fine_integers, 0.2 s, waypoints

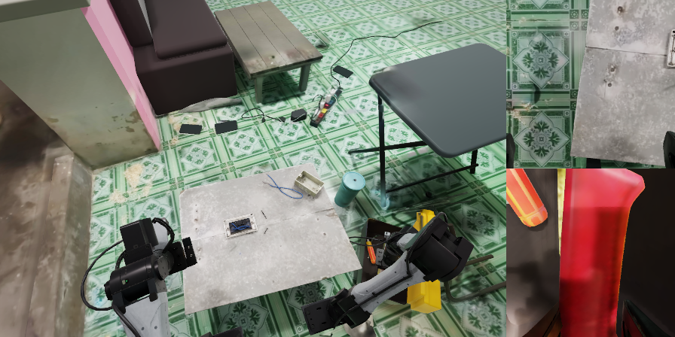R 67 -506 -132, -29 -22 -93, -53 -77 34, 37. L 251 234 222, 34 2 -94, 8 -100 0, 98. Camera 77 51 893, 49 -13 -86, -26 -96 0
6660,-50575,-13172,26867,-8676,-3004,3700,25085,23402,22184,-30828,-1277,-5375,9770

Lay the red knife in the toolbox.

4675,-48923,-17611,27142,-8652,-3883,0,25087,23396,22181,-30832,-1296,-5353,9818
